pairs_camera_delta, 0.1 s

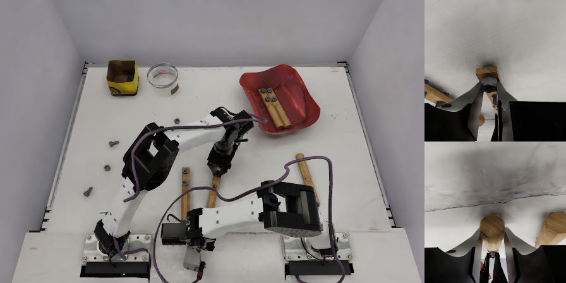R -14 243 961, 6 23 97, -98 -18 10, 27. L 20 103 1021, 0 49 87, 91 35 -20, 19. Camera 978, 0 -49 -87

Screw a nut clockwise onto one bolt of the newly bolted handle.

R: position x=+1 y=+3 z=+0 rotation rx=-1.4 ry=+0.2 rz=+0.2 grip=-27 | L: position x=-3 y=+7 z=+10 rotation rx=+0.4 ry=+15.0 rz=+28.1 grip=-19
